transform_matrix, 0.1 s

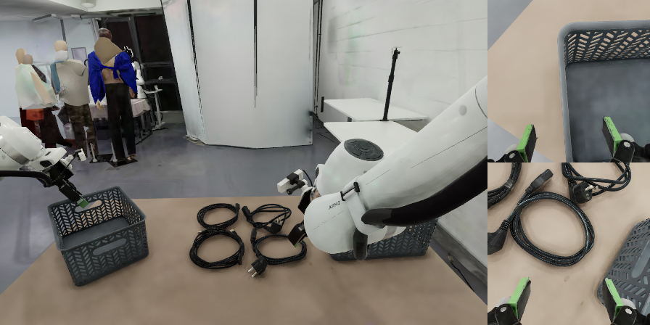R 472 -224 101, 46 17 -87, 59 -79 16, 81. L 673 501 108, 24 -40 -88, -77 -64 8, 80. Camera -151 -78 554, 93 2 -36, 1 -100 -3
right matrix: 0.660 0.591 0.465 0.472 0.588 -0.791 0.171 -0.224 0.468 0.161 -0.869 0.101; gripper: 0.081
left matrix: 0.592 -0.768 0.244 0.673 -0.660 -0.635 -0.401 0.501 0.463 0.077 -0.883 0.108; gripper: 0.080

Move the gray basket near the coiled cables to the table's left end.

left matrix: 0.589 -0.770 0.245 0.674 -0.660 -0.634 -0.404 0.501 0.466 0.076 -0.881 0.109; gripper: 0.077
